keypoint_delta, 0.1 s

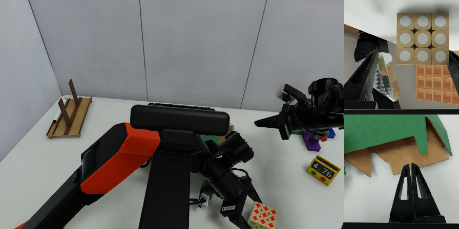R 260 440 502, -76 49 42, 48 0 88, 0. L 200 536 280, 65 66 -37, 47 3 88, 79. Camera 593, 0 63 78, 100 0 0

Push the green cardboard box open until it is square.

R500500500500500500500500500 L462453497513484521503518518
